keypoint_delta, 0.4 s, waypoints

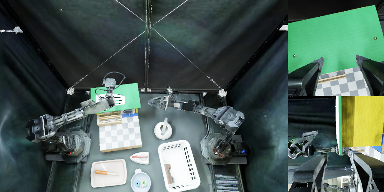R 42 1026 464, -99 1 15, 1 100 0, 36. L -172 931 445, 2 82 57, 100 0 -4, 59. Camera 1244, 0 90 44, 100 0 0

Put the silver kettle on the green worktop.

R502494500500499500499499499 L501501500503499501494499501
